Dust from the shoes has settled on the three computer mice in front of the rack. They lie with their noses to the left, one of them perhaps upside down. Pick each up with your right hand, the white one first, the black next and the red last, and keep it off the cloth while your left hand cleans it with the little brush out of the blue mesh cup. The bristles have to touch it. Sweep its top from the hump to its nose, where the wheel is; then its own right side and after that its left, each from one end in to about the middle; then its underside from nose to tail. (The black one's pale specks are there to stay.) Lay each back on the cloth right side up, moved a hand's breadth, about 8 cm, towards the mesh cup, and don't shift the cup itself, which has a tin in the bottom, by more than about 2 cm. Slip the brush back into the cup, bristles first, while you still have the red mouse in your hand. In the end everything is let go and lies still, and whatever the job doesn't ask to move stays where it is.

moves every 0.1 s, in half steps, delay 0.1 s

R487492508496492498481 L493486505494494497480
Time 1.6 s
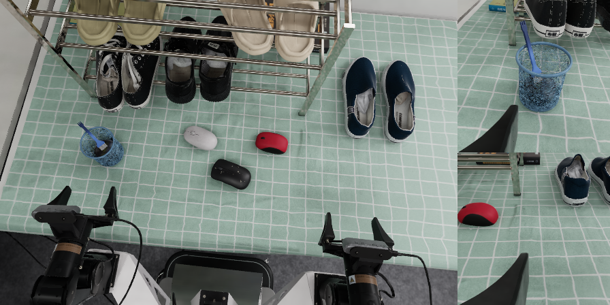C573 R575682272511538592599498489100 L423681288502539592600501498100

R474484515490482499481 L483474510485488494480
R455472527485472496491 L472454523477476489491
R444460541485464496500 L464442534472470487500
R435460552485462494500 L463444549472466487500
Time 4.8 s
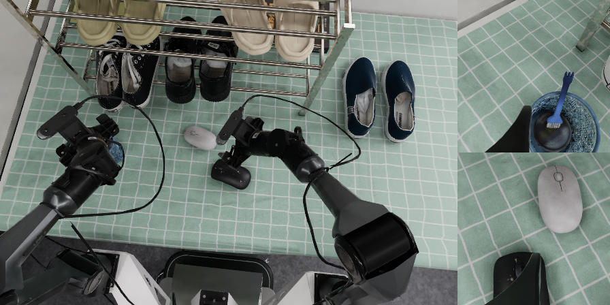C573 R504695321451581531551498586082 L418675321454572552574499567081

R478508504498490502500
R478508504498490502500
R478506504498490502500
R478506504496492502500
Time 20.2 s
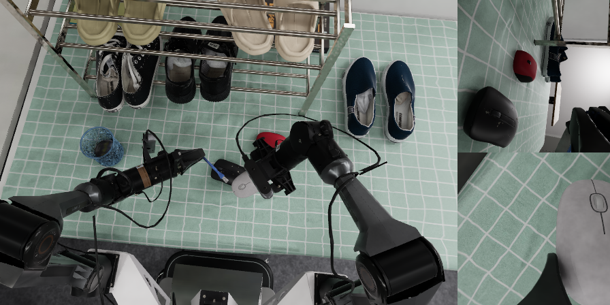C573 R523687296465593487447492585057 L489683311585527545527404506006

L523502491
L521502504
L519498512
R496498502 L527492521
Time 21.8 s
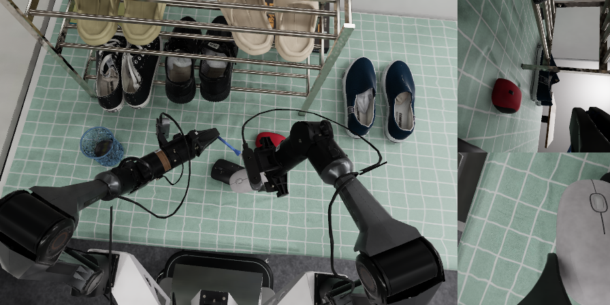C573 R522687295465593487482507598057 L496680324579525556525403509006

R504502498454614485490 L479528508503474508496
R504502498454614483490 L480520502505478507496
R506502497454614483490 L482516498505478507495
R504500498454614483490 L483514494507480507495
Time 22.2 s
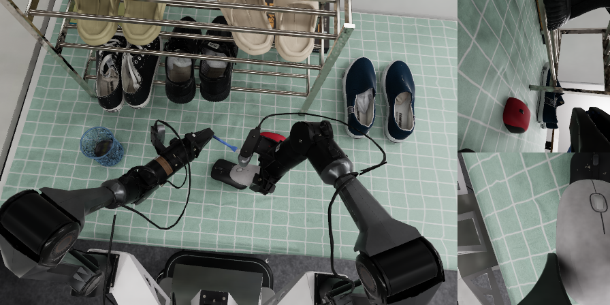C573 R522687294465593486553532579057 L492684325568527569526404511006

R504500498456614483490 L487510489507480507496
R506500497456612485490 L494508485507482507495
R506500497460602484490 L500508482505486507496
R506500497471576489490 L502506486505490506496
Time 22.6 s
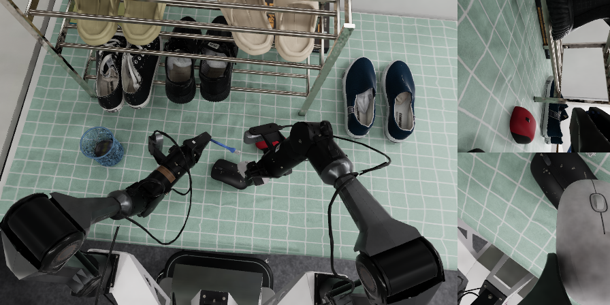C573 R521687294465592485587538530057 L491685323560526575528405511006

R504498498481552492490 L505508487503494506496
R504498498487538493490 L507510489503496506496
R504498498489534493490 L511514489501498506496
R504498498489532493490 L511516489501498506496
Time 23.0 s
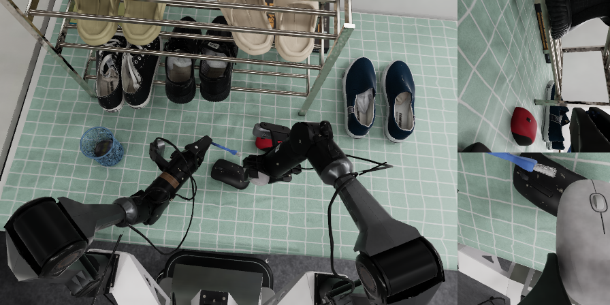C573 R521687294465592485594535493057 L492684320556526578529405510006

R506498497491528495490 L511518489499500506496
R506498497496516496490 L507516493
R506498497498508498490 L504514498
R506498497 L504514498
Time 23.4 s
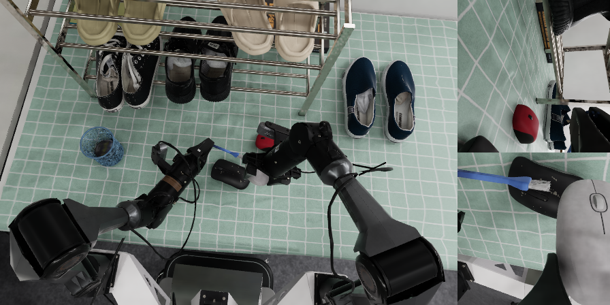C573 R521687294464592485593533481057 L492685319556526579529405511006

R506498497 L504512498
R506498495 L504512498
R506498495 L504512498
R506498497 L504510500
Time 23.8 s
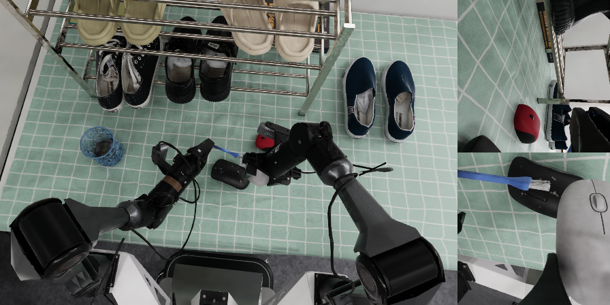C573 R521686294464592485593532480057 L492686319556527579530405511006

L502506500
hold
hold
hold
